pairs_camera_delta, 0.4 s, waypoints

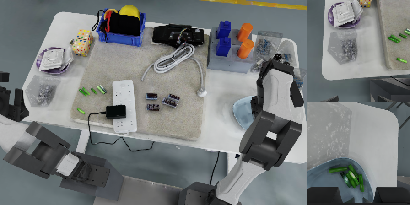R 386 62 874, 37 62 69, -9 76 -64, 15. L -456 32 757, 14 -15 98, 97 20 -11, 73. Camera 873, 0 -42 -91

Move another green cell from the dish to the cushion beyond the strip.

R: position x=+6 y=+11 z=-3 rotation rx=-0.5 ry=-0.3 rz=+0.7 grip=-1 | L: position x=+0 y=+0 z=+0 rotation rx=-0.1 ry=+0.1 rz=-0.1
